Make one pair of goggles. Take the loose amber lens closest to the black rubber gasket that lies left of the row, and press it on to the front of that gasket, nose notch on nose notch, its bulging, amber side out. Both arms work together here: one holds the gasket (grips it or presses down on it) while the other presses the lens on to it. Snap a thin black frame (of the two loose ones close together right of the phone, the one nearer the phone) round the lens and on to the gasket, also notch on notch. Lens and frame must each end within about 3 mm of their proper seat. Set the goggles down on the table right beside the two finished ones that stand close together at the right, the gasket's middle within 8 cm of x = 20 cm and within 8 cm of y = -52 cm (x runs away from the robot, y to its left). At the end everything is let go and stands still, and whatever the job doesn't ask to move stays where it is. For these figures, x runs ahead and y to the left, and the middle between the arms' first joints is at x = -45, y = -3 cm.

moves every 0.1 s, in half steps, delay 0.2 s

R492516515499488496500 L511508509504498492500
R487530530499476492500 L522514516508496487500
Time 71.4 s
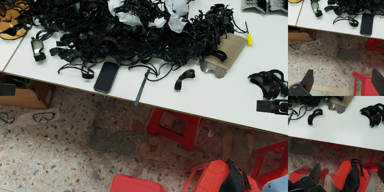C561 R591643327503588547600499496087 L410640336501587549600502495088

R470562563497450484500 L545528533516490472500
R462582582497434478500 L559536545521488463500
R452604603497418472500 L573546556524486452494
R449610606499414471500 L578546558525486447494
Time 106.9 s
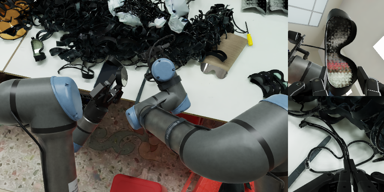C561 R524732412504583555591474533003 L485680372558444559449419472049

R511486490503504503497
R505490496
R504494499
R500496500
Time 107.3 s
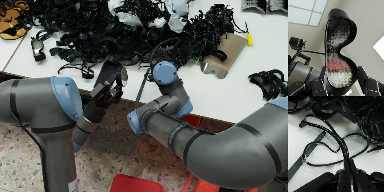C561 R526730410505583556592475529003 L485680372558444559449419472049

R500496500
hold
hold
hold
hold
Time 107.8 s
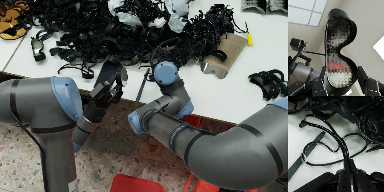C561 R527729410505583556592475529003 L485680372558444559449419472049

R505494496
R513490494500502500497
R532482481503504501497
R546478472504506501497
R567476454505506503497
R579478446505506503497
R593486437506506504497
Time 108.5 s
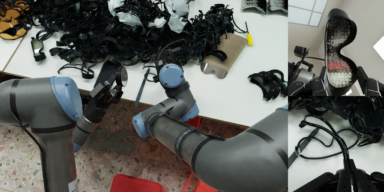C561 R534726405506581558593475526003 L485680372558444559449419472049

R595490437508506504497
R597504442506506504497
R597512451506506504497
R595526462504504505497
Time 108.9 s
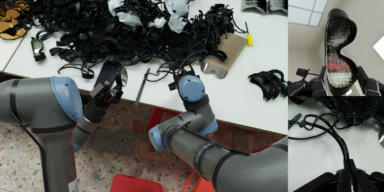C561 R551724394506579561595476522003 L485680372558444559449419472049

R595534468506504504497
R577542477
R561548480
R532542489500502500497
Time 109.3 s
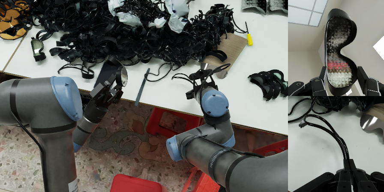C561 R568729388505577563596478518003 L485680372558444559449419472049

R517540494
R504528499
R502520499
R502508499
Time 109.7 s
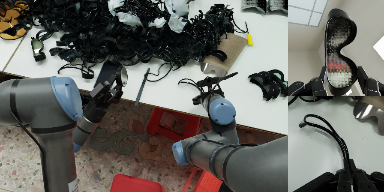C561 R572735386506577564596478518003 L485680372558444559449419472049

R502506499
R502504499
hold
hold
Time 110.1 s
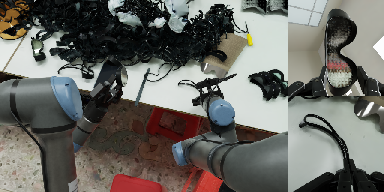C561 R572736386506577564596478518003 L485680372558444559449419472049

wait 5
R500502500
R500502500500500500514
R500504500500500500512
R499502498500500500519
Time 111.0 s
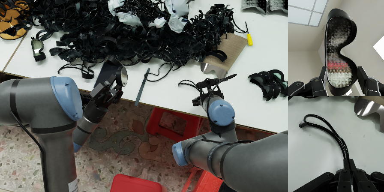C561 R572737386506577563596478517003 L485680372558444559449419472049

R499500498500500500508
R499488492500500500506
R497478486
R492462484493494492500
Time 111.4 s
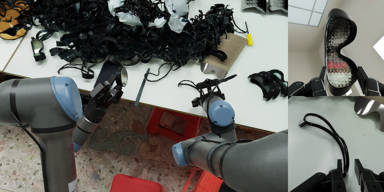C561 R572737386506577563596478517022 L485680372558444559449419472049

R485454486486486484500
R474450511470470468500
R467456532458460457500
R462466557447450450508
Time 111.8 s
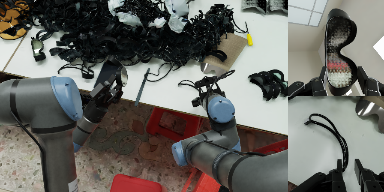C561 R570730383509582557592471527022 L485680372558444559449419472049

R460478562444448451508
R468492555454458465507
R473500541465470476500
R489502518484486489500
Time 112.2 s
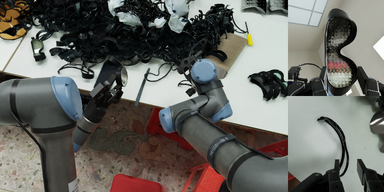C561 R563725394521592532567463564030 L485680372558444559449419472049

R493500511492492496500
hold
hold
hold
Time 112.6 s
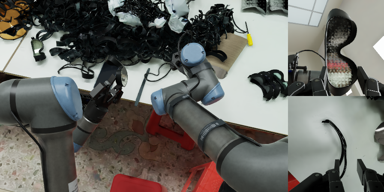C561 R562726396523594526561465571029 L485680372558444559449419472049

hold
R501508504500502500494
R502518506500502500494
R508538510500504500494
R511550513
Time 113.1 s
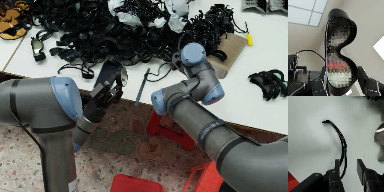C561 R562727397524594526562465570024 L485680372558444559449419472049

R515554514
R515550512498502501500
R511534507
R506522504
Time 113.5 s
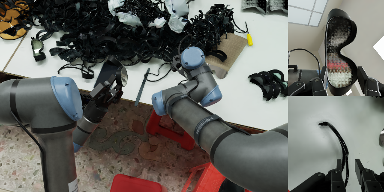C561 R564736399524594526563465570023 L485680372558444559449419472049

R501508502
R501504502
hold
hold
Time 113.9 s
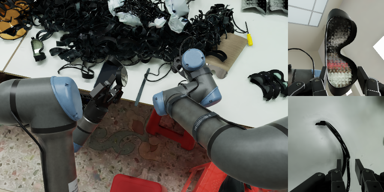C561 R565738400524594525563466569023 L485680372558444559449419472049

R500502500500500500476
R500502500500500500476
R500502500500500500477
R500500500500500500493
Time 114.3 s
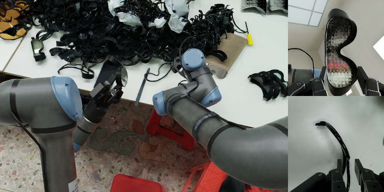C561 R565738400524594525563466569007 L485680372558444559449419472049

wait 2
R499486498
R501474496
R499442492
R497420492502502499497
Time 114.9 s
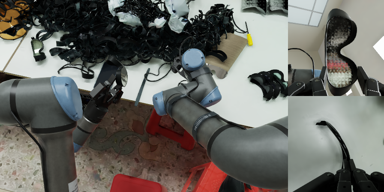C561 R565737399524594525563466569003 L485680372558444559449419472049

R496388489505506496497 L521496499
R497376486506508492497 L540492499501498497490
R501356483509512489497 L579486503503496495490
R501350483510514486497 L602482504503496495490
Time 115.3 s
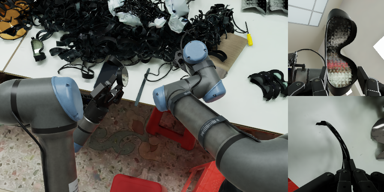C561 R565720397527593525564463567003 L488679372558443559449419472049

R501342483513516483497 L628478504503496495490
R499342484513516483497 L632476504502496493490
R501340483513516483497 L637474505504494492490
R500342481514516485497 L636476503502494493490
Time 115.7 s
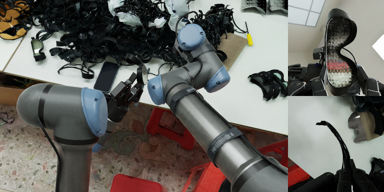C561 R565693394538588528566452558003 L509675373554440559447421469049

R497348480514516485497 L636476503502494493490
R495356479514516485497 L636476503502496493490
R486386477513512487497 L632476504502496493490
R477414476511510488497 L625478502503496495490
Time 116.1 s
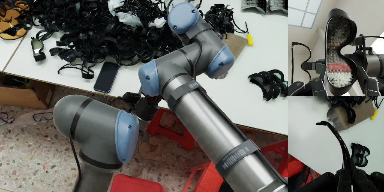C561 R565666390550581530566442547003 L534671373549437560444424466049

R474458479508506493497 L596484502501496496490
R476478485505506496497 L570488502
R487496492 L532496502
R492496496 L513500502
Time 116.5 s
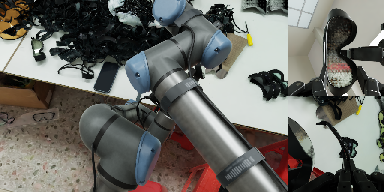C561 R561656387556577532565436541003 L552668373546435560442426465049

hold
hold
hold
hold
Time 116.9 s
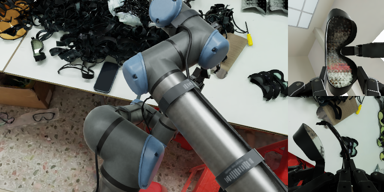C561 R560656386556577532565436540003 L554668374546435561443426465049

R494502496503500497497
R489506491505500496497
R480516484506500494497
R475516481508500493497
R473518482508500493497
R477516482506500494497
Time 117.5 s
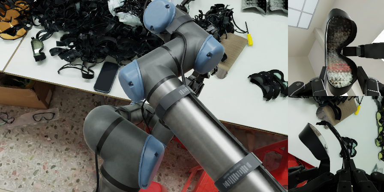C561 R557658384559573534563432538003 L554668374546435561443426465049

R485512488
R491510491
R497502497 L500496500
L500496500
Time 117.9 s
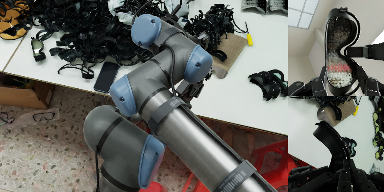C561 R553660382561571536561429536003 L554668374546435561443426465049

hold
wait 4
R500502500501498497497
hold
R500504500503498495497
